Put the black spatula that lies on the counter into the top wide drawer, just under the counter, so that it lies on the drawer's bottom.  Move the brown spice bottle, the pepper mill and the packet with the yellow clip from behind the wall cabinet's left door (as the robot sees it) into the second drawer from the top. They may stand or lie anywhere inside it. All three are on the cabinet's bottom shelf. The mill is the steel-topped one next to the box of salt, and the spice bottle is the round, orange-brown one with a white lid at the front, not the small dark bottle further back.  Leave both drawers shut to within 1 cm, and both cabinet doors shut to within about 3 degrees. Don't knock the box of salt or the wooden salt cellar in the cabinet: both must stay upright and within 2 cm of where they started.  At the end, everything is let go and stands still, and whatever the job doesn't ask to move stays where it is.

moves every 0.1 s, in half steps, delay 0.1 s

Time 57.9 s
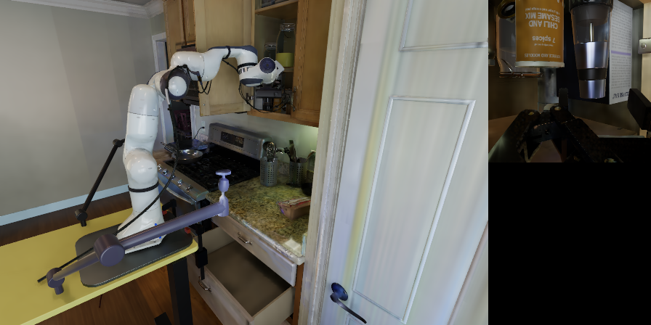C520 R534517622512531594401500512062e424509502

hold
R498506521500500500520
R502512540500500500520
R506520562500502500517
R513526579500502500507
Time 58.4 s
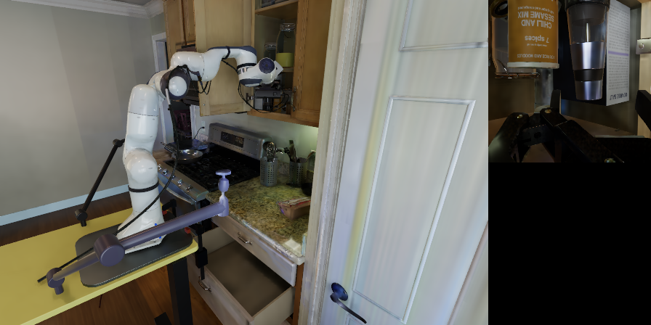C520 R532518625511531594401500512083e424510504

R520522584
R524518583
R528510570
R529506557
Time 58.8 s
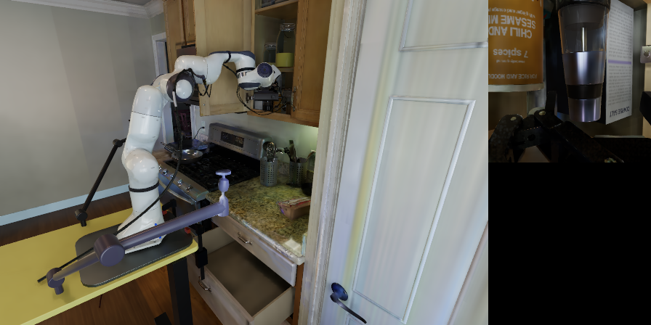C520 R532522636511530595401500511082e427513508

R528500539
R525496526
R523496516
R520496510
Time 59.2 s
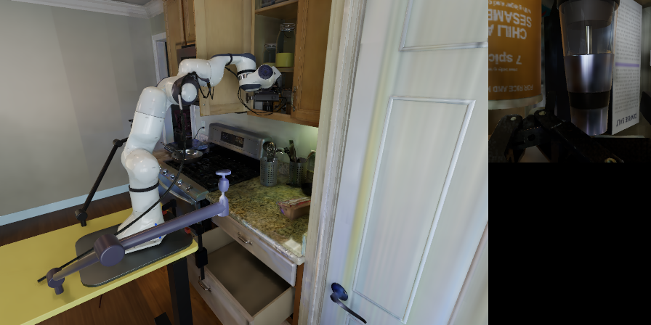C520 R533522640511530595401501511082e430515511

R518498509
R514498510
R511498506
R508498500
